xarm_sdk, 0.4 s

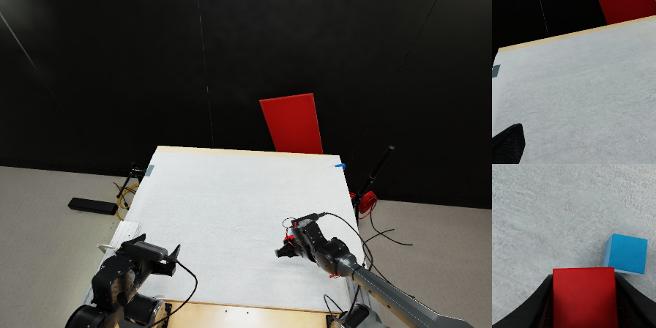R 225 -131 96, 50 22 -84, 40 -92 0, 37. L 142 255 208, 88 -19 -43, -22 -97 -2, 100. Camera -121 18 880, 65 2 -76, 6 -100 3
right.set_servo_cartesian([224.6, -131.4, 95.7, 179.9, -33.2, 23.6])
right.set_gripper_position(313)
left.set_servo_cartesian([141.6, 255.3, 207.7, -177.4, -64.3, -15.3])
left.set_gripper_position(850)

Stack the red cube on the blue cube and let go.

right.set_servo_cartesian([223.8, -159.1, 94.7, 179.6, -33.2, 16.8])
right.set_gripper_position(216)
left.set_servo_cartesian([141.6, 255.3, 207.8, -177.4, -64.3, -15.3])
